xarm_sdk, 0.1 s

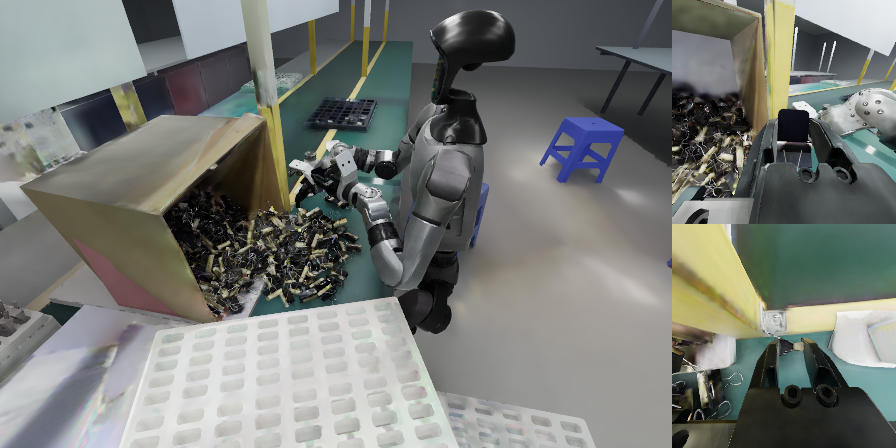R 393 -157 36, 63 -5 -78, -8 -100 0, 24. L 284 -32 201, 82 -58 2, -58 -82 5, 33. Camera 87 655 586, 17 -77 -61, -98 -22 0
right.set_servo_cartesian([393.2, -157.1, 36.1, 179.7, -38.9, -4.3])
right.set_gripper_position(255)
left.set_servo_cartesian([283.7, -32.0, 201.3, 66.7, -87.0, 78.1])
left.set_gripper_position(349)

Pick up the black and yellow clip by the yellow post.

right.set_servo_cartesian([391.6, -155.6, 37.8, 179.8, -39.1, -4.4])
right.set_gripper_position(5)
left.set_servo_cartesian([283.1, -32.1, 203.4, 52.5, -87.3, 92.4])
left.set_gripper_position(0)
